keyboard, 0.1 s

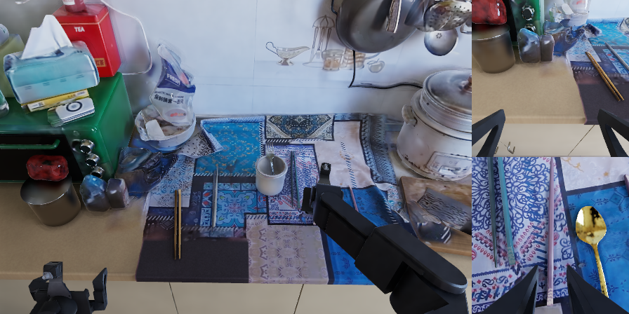R 242 838 631, 9 87 48, 98 0 -19, 30. L -338 747 375, 2 35 93, 100 -2 -1, 99. Camera 872, 0 71 70, 100 -1 0

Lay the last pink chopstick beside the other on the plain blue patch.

R> f2 L> x1
